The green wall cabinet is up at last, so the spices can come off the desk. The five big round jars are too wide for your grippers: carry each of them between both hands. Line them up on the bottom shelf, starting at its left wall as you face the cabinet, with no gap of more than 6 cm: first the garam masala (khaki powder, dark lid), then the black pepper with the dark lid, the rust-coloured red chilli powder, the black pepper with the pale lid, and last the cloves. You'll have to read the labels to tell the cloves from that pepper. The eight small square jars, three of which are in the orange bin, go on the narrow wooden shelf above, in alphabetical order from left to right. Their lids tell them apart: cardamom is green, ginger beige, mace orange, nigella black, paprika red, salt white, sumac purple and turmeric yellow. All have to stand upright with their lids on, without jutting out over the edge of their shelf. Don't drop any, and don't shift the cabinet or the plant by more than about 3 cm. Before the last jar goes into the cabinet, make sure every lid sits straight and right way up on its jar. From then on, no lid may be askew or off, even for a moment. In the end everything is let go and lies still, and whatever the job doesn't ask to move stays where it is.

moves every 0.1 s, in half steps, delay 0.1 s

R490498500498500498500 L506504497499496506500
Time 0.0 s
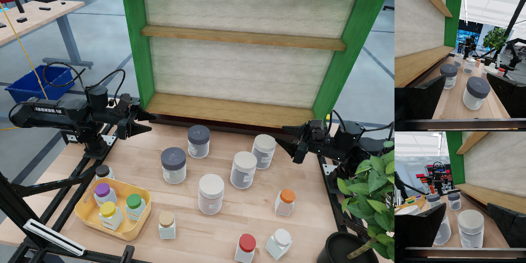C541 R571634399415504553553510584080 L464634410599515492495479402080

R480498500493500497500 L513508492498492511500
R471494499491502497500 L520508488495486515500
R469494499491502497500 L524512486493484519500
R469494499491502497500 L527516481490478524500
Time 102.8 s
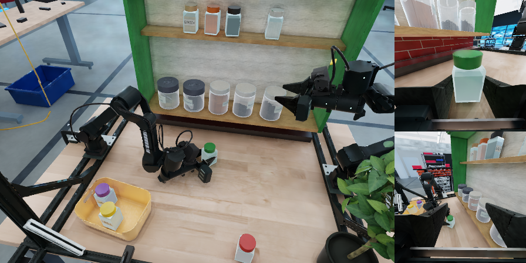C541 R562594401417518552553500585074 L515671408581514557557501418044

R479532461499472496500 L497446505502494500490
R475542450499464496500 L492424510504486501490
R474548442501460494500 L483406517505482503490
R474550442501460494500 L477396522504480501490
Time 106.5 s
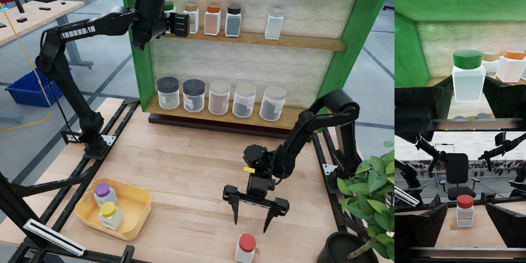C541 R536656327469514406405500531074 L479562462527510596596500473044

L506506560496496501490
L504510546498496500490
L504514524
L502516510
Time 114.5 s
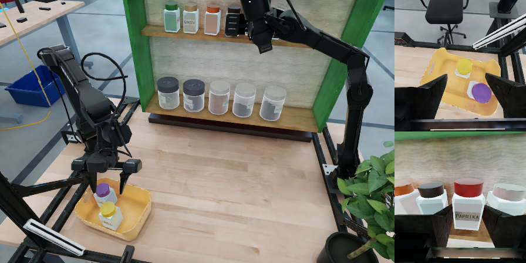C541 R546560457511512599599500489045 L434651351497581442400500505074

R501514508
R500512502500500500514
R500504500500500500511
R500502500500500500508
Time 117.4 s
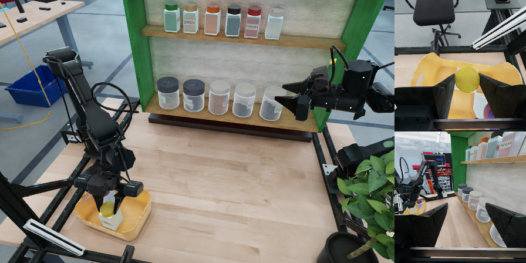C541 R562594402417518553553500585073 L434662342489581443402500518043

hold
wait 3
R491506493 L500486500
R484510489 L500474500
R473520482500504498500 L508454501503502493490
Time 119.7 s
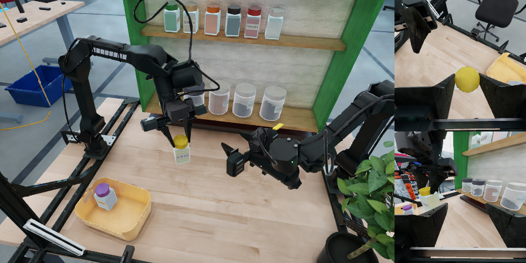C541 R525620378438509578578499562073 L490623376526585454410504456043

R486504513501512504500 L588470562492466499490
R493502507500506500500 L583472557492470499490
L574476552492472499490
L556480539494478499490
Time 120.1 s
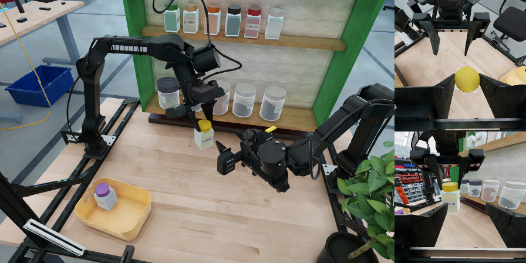C541 R522621380444507582582500557073 L508618388536583457422501437043

L539484526496486499490
L520492511498494498490
L507496503
hold
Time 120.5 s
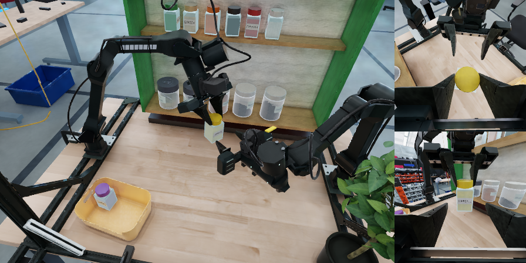C541 R522621380444507582583500557073 L514617392540582459428500430043

L500494500
L500494500
L500496500
L500496498
hold
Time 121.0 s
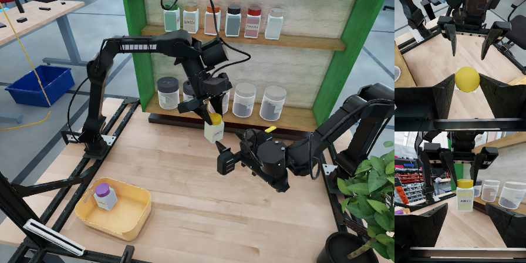C541 R522621380444507582582500557073 L514617392540582458428500430043

hold
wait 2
R489502516
R477504530
R469504546
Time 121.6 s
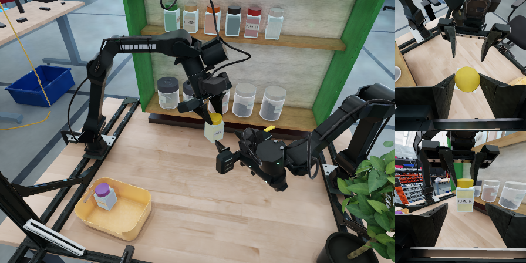C541 R521621382444507582583500556073 L514616392541581458428500430043

R466504549
R469504544
R476504535
R487500519500500502460
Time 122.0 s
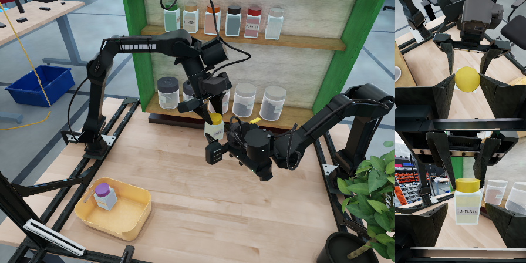C541 R514622391444508582583499556073 L514616392541581458428500430043

R495500507500500502460
R498500500500500500465
R500500500502500500483
R500502500502500500483
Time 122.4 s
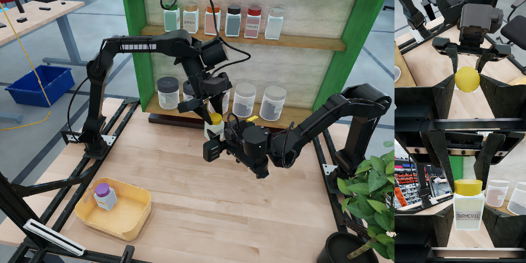C541 R513622393444507582583500556044 L514616392540581458428500430043

R500502500500500500483
hold
hold
hold
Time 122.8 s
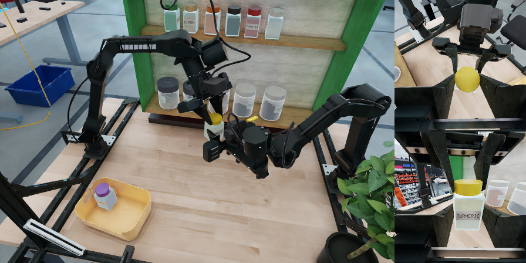C541 R513622393444507582583500556044 L514616392540582458428500430043

hold
L502498500500500500524
R498500498 L502498500500500500524
L502500502500500500519
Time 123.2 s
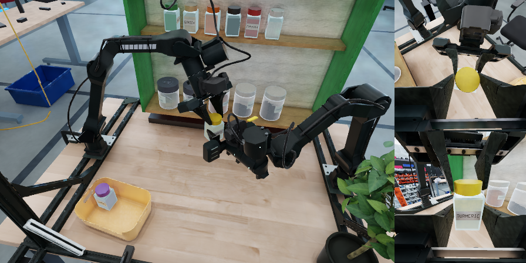C541 R513623393444507582583500556044 L514616392541581458428500430055

L500506502
L490488510
L482470515
L481464520502498500500
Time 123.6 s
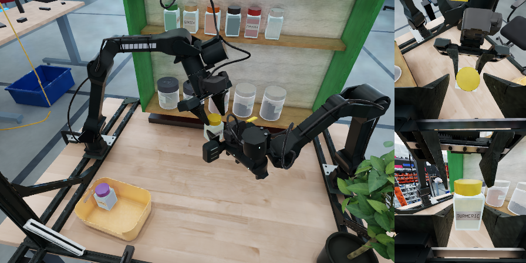C541 R513623393444507582583500556044 L513614393540582458429499430066

L481466518502498502500
R518492501501508496490 L469478509508484511500
R535482500501516494490 L458490501513474518500
R561460512501520494490 L432510485516468522500
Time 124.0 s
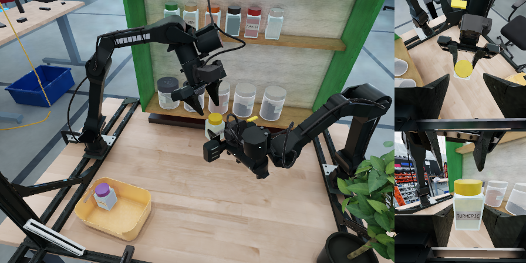C541 R515622393447507584584498554044 L508609395539585464433499426066

R580444527501520494490 L412520475514470524500
R587436535501516494490 L405530466512474520500
R588436539501516494490 L404534464509478519500
R588436541499514496490 L404536464509482515500
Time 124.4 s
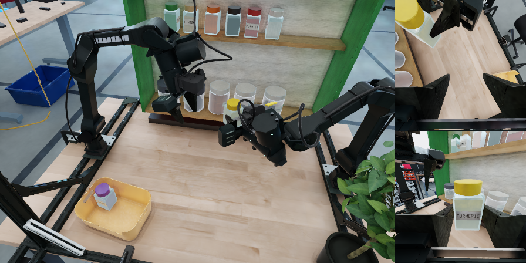C541 R530610398458508590590494543044 L491612390531593480449499414066

R588434541499514496490 L404538464509484515500
R586432542500514498490 L406540464506486513500
R586432540500514498490 L408542461504486511500
R586434540498514498490 L408542461504488510496
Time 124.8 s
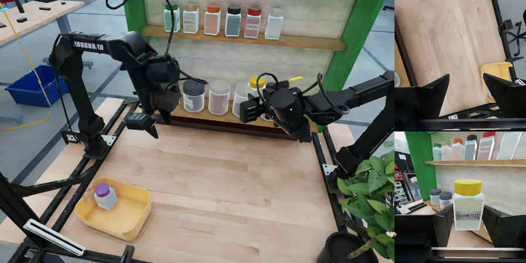C541 R547596406467510594594492534044 L471620382524596489458500409066

R588434541498514498490 L410542461503488508500
R589434543500516500490 L410544463503490508500
R586434542500518500490 L408546461501490508500
R586434542498520500490 L410546461501492506500
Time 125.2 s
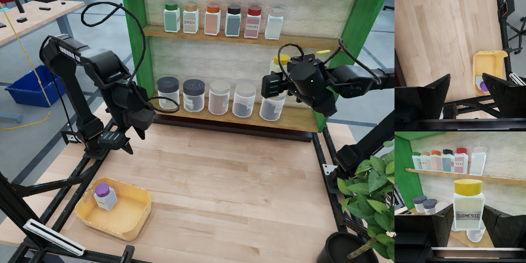C541 R564582415477511597597493523044 L452628374520598493465500406063

R588434541498520502490 L410548461501492504500
R589436543500524502490 L412548463500492502500
R587438544500526502490 L414550462500490500500
R579442547503530506490 L423552465499490496500
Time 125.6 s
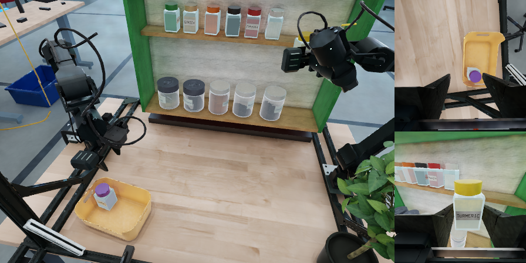C541 R581568424493511599600494508044 L434637367518598495471501404063

R573450546503534508490 L431552467497490492500
R549468536505530505490 L456542479496492490500
R529484527505526505490 L478534488498494488500
R509496515504514501490 L495518495499496492500
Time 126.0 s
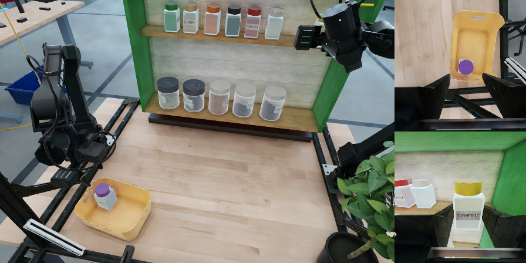C541 R594560432514508599599499486044 L422647362524597495477501403063

R501498506 L497506496
hold
hold
hold
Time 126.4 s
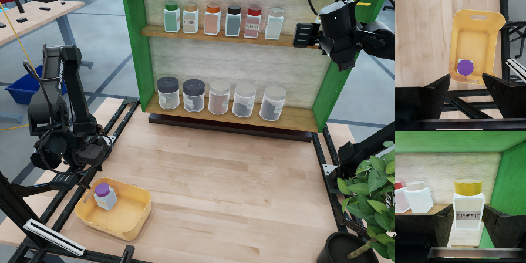C541 R594559434517507598598499483044 L422648361527596495478501402063

R505502517500508500490
R508502533500514500490
R511502551500520500490
R511502561500524500490
R512506555500522500490
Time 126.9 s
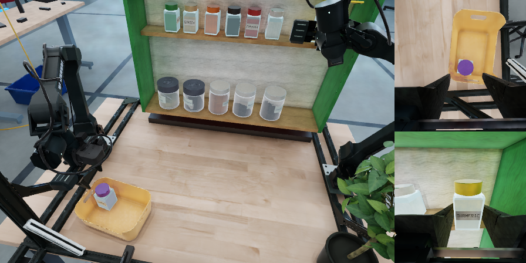C541 R596559441528507596596500472044 L422648361527596495478501402063

R508510543500516500490
R502512524500508500490
R500516510
R498512500500500500514
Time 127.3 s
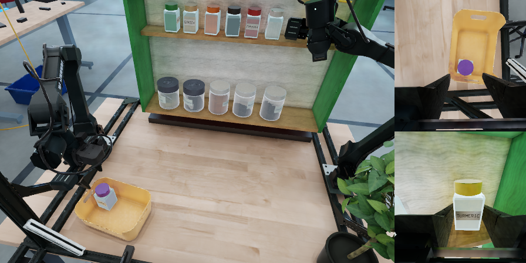C541 R598562449538507592593500462044 L422648361527596495478501402063

R498506500500500500512
R498504500498500498509
hold
hold
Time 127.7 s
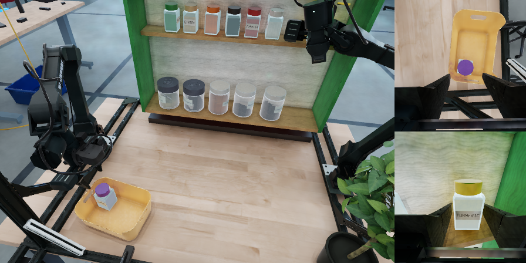C541 R598563449538507592593500462055 L422648361527596495478501402063

hold
hold
hold
hold
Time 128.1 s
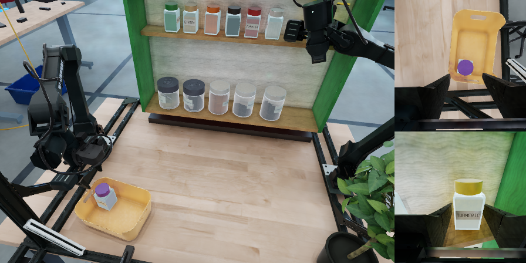C541 R598563449538507592593500462055 L422648361527596495478501402063

hold
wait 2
R496498487 L508506497500508500500
R489498471 L511512496502514500500
R487496470 L515532495502518498500
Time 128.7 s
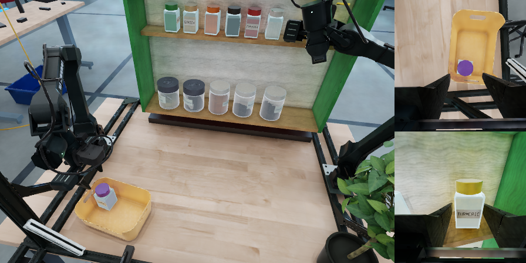C541 R597563447537507592593500462055 L422649361527596494475501403063

R487498474 L515546493502520498500
R488498476500492502500 L511550496500512500500
R488500476499486504500 L508546497500506502500
R477508463493464505500 L506536499
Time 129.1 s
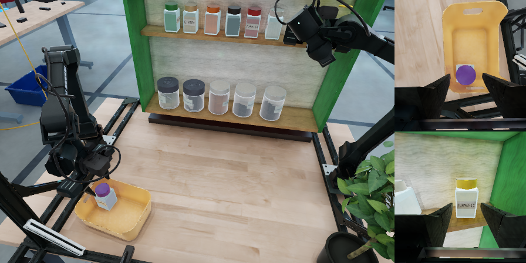C541 R594562442535508593594500465055 L425657360526596492464502407063

R468516447489446508500 L504526499
R456528437491432506506 L502514500500500500464
R450540436493428505506 L500508502500498500464
R444552435496426503512 L500504502500500500476
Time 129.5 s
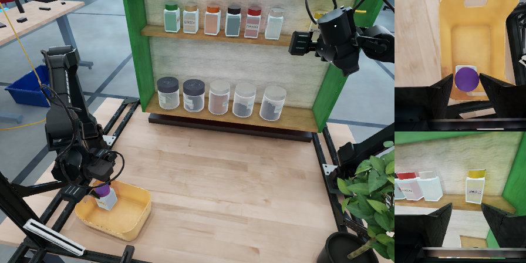C541 R588566430497515599600503502058 L426662360526596491465501406047

R442558433498426500509 L500502502500500500484
R442560435502430498511 L500502502502500500484
R443560439504436497506 L500502500500500500484
R445558443504442499500
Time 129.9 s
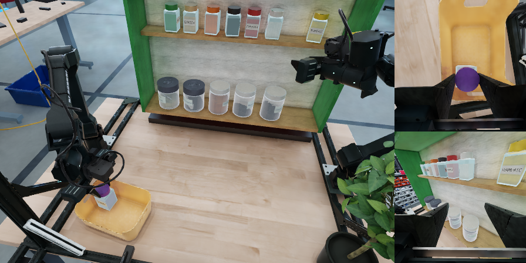C541 R577578417450517585587504550072 L426662360526596491465501406043

R446558445504446497500
R444554447505452495500
R446550448505458495500
R461538462503470495500
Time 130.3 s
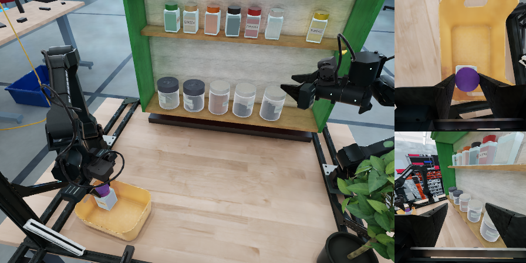C541 R567590406424517562563502577073 L426662360526596491465501406043

R471526473501480496500
R485510486502490498500
R495504497
hold
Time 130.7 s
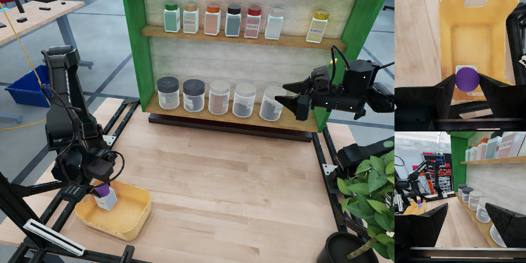C541 R562594401417518553554500584073 L426662360526596491465501406043

hold
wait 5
R493508497500498500500 L500490502
R487516494 L500474502
R478526490500494502500 L504450499498498500490
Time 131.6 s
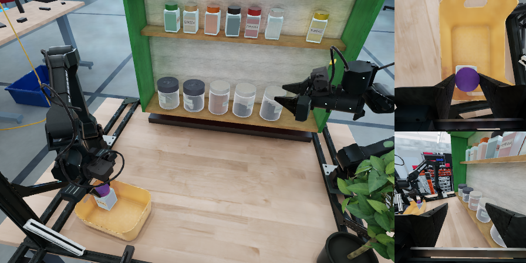C541 R561595401417518552553500585073 L426661360526596491465501406043

R473534486500492502500 L507434495496496501490
R469542485502494500500 L525420494496496499490
R466544482502494500500 L539414491495498497490
R464546480 L562420495495500497490
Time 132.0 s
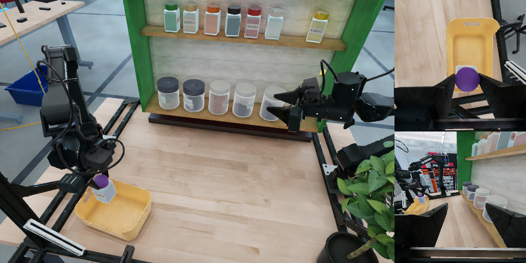C541 R556602398414517548549499587073 L429647358526596490467499406043

R464546482500496502500 L577430501495504497490
R464548480 L591448510498506498490
R464546480 L596458516500508498490
R461548476500500502500 L602474527502508500490
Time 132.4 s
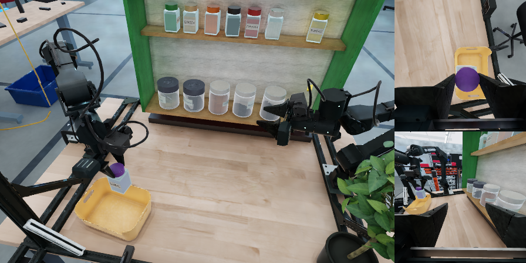C541 R548612394413516546546499589073 L445635359527595486465497406043

R462550478 L603480531502510500490
R461552474501500504500 L602488537502510500490
R461552474503502504500 L598494540502510500490
R461552474503504504500 L599500544502510500490
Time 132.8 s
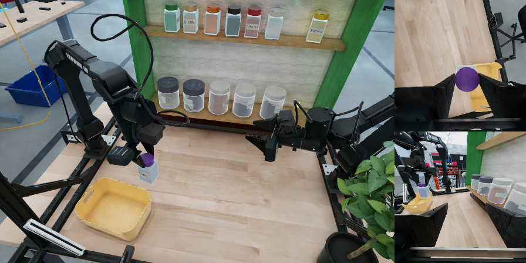C541 R541622389413515546546499589073 L466632365525596486459497409043

R461550476501504506500 L599502546504510499490
R462550478501504506500 L596504548504510499490
R462548478501506506500 L594508551502510500490
R462546478503508506500 L592512553504510499490
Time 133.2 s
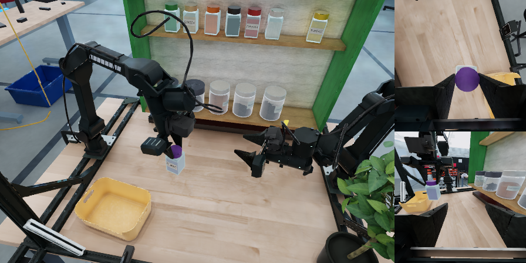C541 R533633384413511549549499587073 L486633375524596486453499412043

R460544481503508508500 L593512555504510499490
R464534490501508508500 L584510552504510499490
R466526494501508508500 L580510549502510498490
R476516500501506506500 L559508536502508498490
